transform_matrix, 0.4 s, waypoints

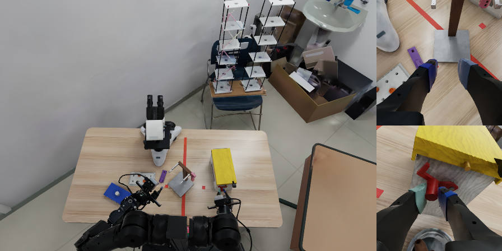R 248 -202 106, 97 3 -25, 12 -92 37, 13. L 232 122 195, 61 -54 -57, -66 -75 -1, 24. Camera -104 -26 1325, 52 1 -85, 3 -100 1
right matrix: 0.217 0.124 0.968 0.248 0.385 -0.922 0.031 -0.202 0.897 0.366 -0.248 0.106; gripper: 0.013
left matrix: 0.425 -0.664 0.615 0.232 -0.386 -0.747 -0.541 0.122 0.819 -0.007 -0.574 0.195; gripper: 0.024

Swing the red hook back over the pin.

right matrix: 0.231 0.123 0.965 0.248 0.244 -0.968 0.065 -0.203 0.942 0.220 -0.253 0.111; gripper: 0.008
left matrix: 0.424 -0.664 0.615 0.232 -0.387 -0.747 -0.540 0.122 0.819 -0.009 -0.574 0.195
